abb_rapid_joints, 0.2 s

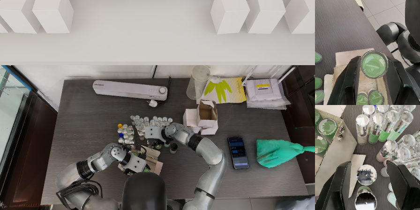R joints -105 -48 99 9 69 12 41, 301 13 121, -1 67 -74, 100 2 0, 41. L joints -68 71 -42 -36 -52 35 -67, 149 22 179, -37 -68 -63, -88 47 1, 29. Camera 53 -16 1038, 42 -1 -91, 0 -100 1
T_ROB_R: MoveAbsJ [-105.1,-48.5,98.6,9.2,69.0,12.2,41.5], vmax, fine, tool0;
T_ROB_R: g_MoveTo 41.2;
T_ROB_L: MoveAbsJ [-68.3,71.4,-42.4,-36.3,-52.3,35.2,-66.6], vmax, fine, tool0;
T_ROB_L: g_MoveTo 28.8;

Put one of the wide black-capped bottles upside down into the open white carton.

T_ROB_R: MoveAbsJ [-102.7,-47.0,99.4,10.4,67.6,10.6,40.2], vmax, fine, tool0;
T_ROB_R: g_MoveTo 42.1;
T_ROB_L: MoveAbsJ [-68.0,71.0,-42.9,-36.3,-51.7,35.0,-66.2], vmax, fine, tool0;
T_ROB_L: g_MoveTo 0.0;
